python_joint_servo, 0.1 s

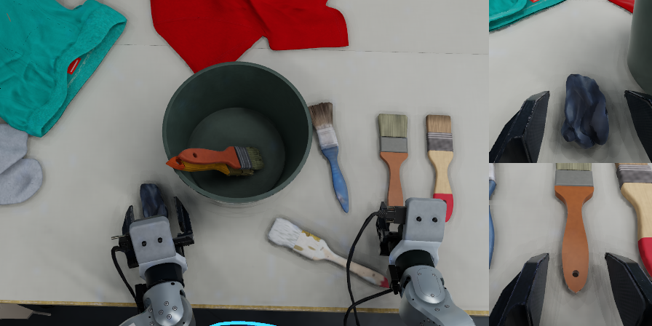R joints -1 -39 -2 -32 55 46 -25, 294 -218 23, 83 1 -56, 1 -100 0, 43. L joints -6 30 -39 -32 -37 16 71, 270 139 34, 90 25 -36, 27 -96 0, 61. Camera 92 17 842, 30 0 -95, 5 -100 2
right.servo_j([-0.017, -0.676, -0.040, -0.556, 0.952, 0.807, -0.444])
right.gripper.move(0.043)
left.servo_j([-0.101, 0.531, -0.676, -0.559, -0.638, 0.285, 1.244])
left.gripper.move(0.061)

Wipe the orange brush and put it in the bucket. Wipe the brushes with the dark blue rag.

right.servo_j([-0.004, -0.656, 0.010, -0.508, 0.881, 0.741, -0.406])
right.gripper.move(0.044)
left.servo_j([-0.079, 0.512, -0.684, -0.490, -0.597, 0.230, 1.200])
left.gripper.move(0.062)
